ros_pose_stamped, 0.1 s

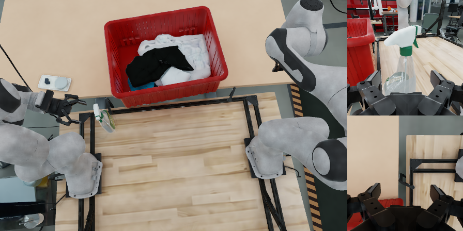R 330 -471 302, -1 -1 -100, -100 3 1, 85. L 225 409 173, -26 -93 -28, -96 26 1, 85. Camera -183 5 1217, 32 -2 -95, -10 -100 -1
right_pose: {position: {x: 0.3301, y: -0.4708, z: 0.3017}, orientation: {x: 0.697, y: -0.717, z: 0.001, w: 0.009}}
right_gripper: {position: 0.0849}
left_pose: {position: {x: 0.2246, y: 0.4087, z: 0.1729}, orientation: {x: 0.486, y: -0.635, z: 0.362, w: 0.479}}
left_gripper: {position: 0.0847}

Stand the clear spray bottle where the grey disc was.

left_pose: {position: {x: 0.2223, y: 0.4005, z: 0.1706}, orientation: {x: 0.486, y: -0.634, z: 0.364, w: 0.480}}
left_gripper: {position: 0.0846}
